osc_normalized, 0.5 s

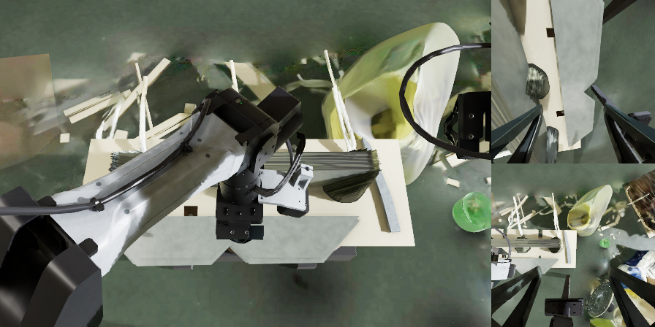R 282 -293 310, 48 -1 -88, 2 -100 2, 98. L 247 1 92, -11 -3 -99, -99 3 11, 88. Camera 53 2 712, 41 -1 -91, -1 -100 1

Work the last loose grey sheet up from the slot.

[0.000, 0.000, 0.000, 0.000, 0.000, 0.000, -1.00, 0.052, -0.060, -0.006, -0.002, -0.537, -0.004, -0.78]
